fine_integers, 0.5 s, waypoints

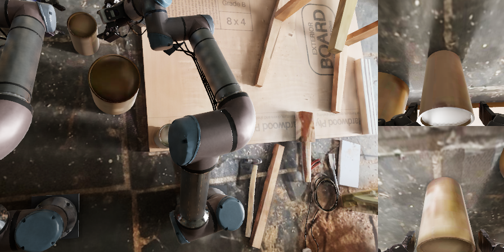R 698 153 143, 0 64 -77, -100 0 0, 87. L 698 272 146, 0 -64 -77, 100 0 1, 88. Camera 185 97 1118, 14 -27 -95, -3 -96 27
69835,15324,14318,-18148,18180,6616,8717,69830,27208,14611,18158,18152,-6549,8758

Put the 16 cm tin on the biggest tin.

69849,15892,10573,-18157,18200,6608,8760,69876,27066,10934,18162,18163,-6574,8757
